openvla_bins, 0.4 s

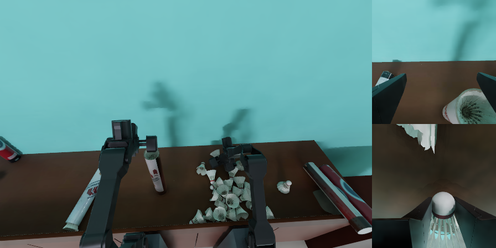R 227 245 1091, -12 38 92, -91 32 -26, 25. L -208 72 687, -6 -10 99, 100 -4 6, 86. Camera 983, -1 -70 -71

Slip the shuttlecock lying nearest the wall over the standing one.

135 118 116 144 121 95 69 128 128 128 128 128 128 255
